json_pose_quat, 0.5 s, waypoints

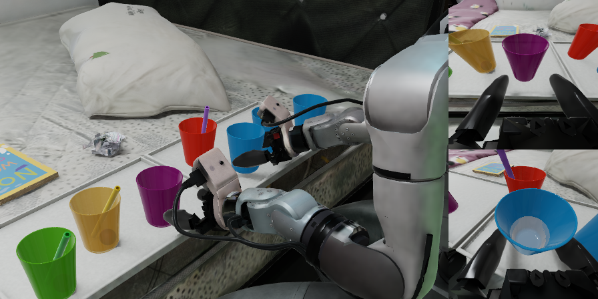R 382 -51 48, 83 37 -42, 41 -91 0, 63. L 313 163 62, 93 6 -36, 7 -100 0, 68. Camera -181 583 513, 61 -63 -48, -71 -70 0
{"right": {"position": [0.382, -0.051, 0.048], "rotation": [0.112, -0.823, -0.178, -0.528], "gripper": 0.063}, "left": {"position": [0.313, 0.163, 0.062], "rotation": [0.021, -0.824, -0.026, -0.565], "gripper": 0.068}}

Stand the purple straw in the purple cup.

{"right": {"position": [0.373, -0.041, 0.049], "rotation": [0.124, -0.818, -0.188, -0.530], "gripper": 0.078}, "left": {"position": [0.311, 0.106, 0.098], "rotation": [-0.037, -0.764, 0.053, -0.642], "gripper": 0.040}}
